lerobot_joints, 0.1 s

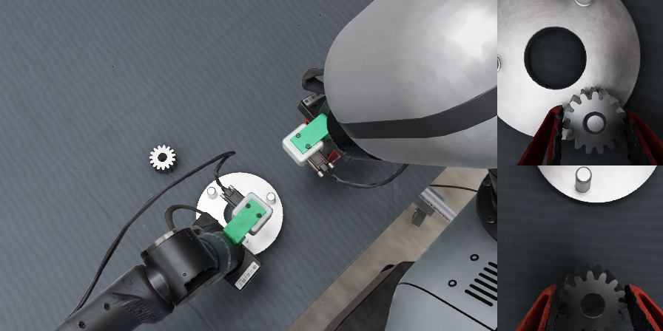R joints 11 147 -37 -39 -83 24, 237 -68 72, 3 34 -94, 100 -10 0, 42. L joints -3 136 -37 44 76 -11, 225 121 31, 2 -34 -94, -100 -7 0, 42. Camera 122 193 805, 22 -22 -95, -70 -71 0
{"right_j1.pos": 10.7, "right_j2.pos": 146.6, "right_j3.pos": -36.5, "right_j4.pos": -38.7, "right_j5.pos": -83.0, "right_j6.pos": 23.6, "right_grip.pos": 47, "left_j1.pos": -2.6, "left_j2.pos": 136.2, "left_j3.pos": -37.4, "left_j4.pos": 44.2, "left_j5.pos": 76.1, "left_j6.pos": -11.3, "left_grip.pos": 47}

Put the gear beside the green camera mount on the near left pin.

{"right_j1.pos": 10.7, "right_j2.pos": 146.6, "right_j3.pos": -36.5, "right_j4.pos": -38.7, "right_j5.pos": -83.0, "right_j6.pos": 23.6, "right_grip.pos": 31, "left_j1.pos": -2.5, "left_j2.pos": 136.2, "left_j3.pos": -37.6, "left_j4.pos": 44.2, "left_j5.pos": 75.8, "left_j6.pos": -10.5, "left_grip.pos": 69}
